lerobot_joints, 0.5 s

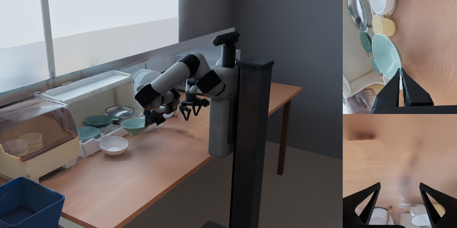R joints -3 74 -7 -141 -23 -51 -92, 337 -184 96, -5 0 -100, 0 100 0, 89. L joints -47 60 -83 -145 -2 73 0, 405 112 124, 64 -3 -77, -77 -3 -64, 4. Torso joints 560. Base. Camera -786 1539 858, 55 -76 -34, -81 -59 0
{"right_j1.pos": -3.0, "right_j2.pos": 74.5, "right_j3.pos": -7.5, "right_j4.pos": -141.4, "right_j5.pos": -22.7, "right_j6.pos": -51.5, "right_j7.pos": -92.1, "right_grip.pos": 99, "left_j1.pos": -47.3, "left_j2.pos": 60.3, "left_j3.pos": -82.5, "left_j4.pos": -144.6, "left_j5.pos": -2.0, "left_j6.pos": 73.1, "left_j7.pos": -0.1, "left_grip.pos": 4, "t1.pos": 560.0, "forward.pos": 0.0, "left.pos": 0.0, "turn_left.pos": 0.0}

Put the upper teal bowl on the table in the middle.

{"right_j1.pos": -3.0, "right_j2.pos": 74.5, "right_j3.pos": -7.5, "right_j4.pos": -141.4, "right_j5.pos": -22.7, "right_j6.pos": -51.5, "right_j7.pos": -92.1, "right_grip.pos": 99, "left_j1.pos": -45.5, "left_j2.pos": 57.8, "left_j3.pos": -83.8, "left_j4.pos": -139.8, "left_j5.pos": -0.8, "left_j6.pos": 71.4, "left_j7.pos": 3.7, "left_grip.pos": 0, "t1.pos": 560.0, "forward.pos": -0.2, "left.pos": 0.1, "turn_left.pos": 0.0}
